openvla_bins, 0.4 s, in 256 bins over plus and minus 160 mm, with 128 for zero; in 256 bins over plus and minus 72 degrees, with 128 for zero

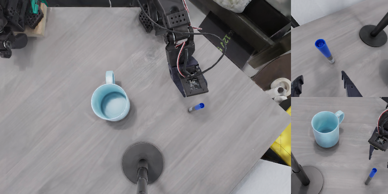R 116 -14 579, 21 80 56, -96 27 -2, 49. Camera 686, 1 -14 -99

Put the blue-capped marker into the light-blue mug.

128 129 127 127 126 126 107
